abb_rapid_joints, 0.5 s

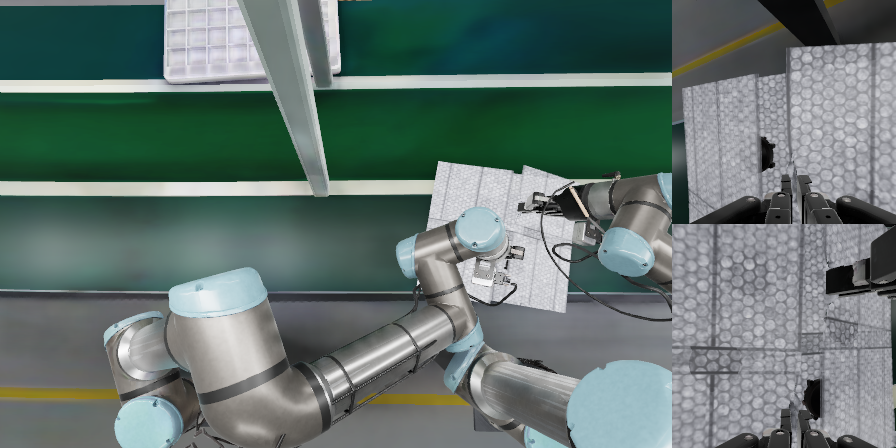R joints 53 -82 126 -121 -67 -27, 451 -427 70, 8 43 -90, 20 88 43, 8. L joints 20 -47 80 -146 -103 -60, 341 -352 68, -9 -42 -90, 20 88 -43, 9. Camera 294 2 993, 13 3 -99, 0 -100 -3
T_ROB_R: MoveAbsJ [53.1,-82.4,125.7,-121.2,-67.1,-26.9], vmax, fine, tool0;
T_ROB_R: g_MoveTo 8.5;
T_ROB_L: MoveAbsJ [20.0,-46.6,80.4,-146.0,-103.4,-60.0], vmax, fine, tool0;
T_ROB_L: g_MoveTo 8.5;

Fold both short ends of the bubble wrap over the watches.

T_ROB_R: MoveAbsJ [51.9,-84.6,124.0,-116.9,-67.3,-28.2], vmax, fine, tool0;
T_ROB_R: g_MoveTo 58.5;
T_ROB_L: MoveAbsJ [20.3,-49.1,81.2,-144.2,-103.6,-59.6], vmax, fine, tool0;
T_ROB_L: g_MoveTo 59.3;
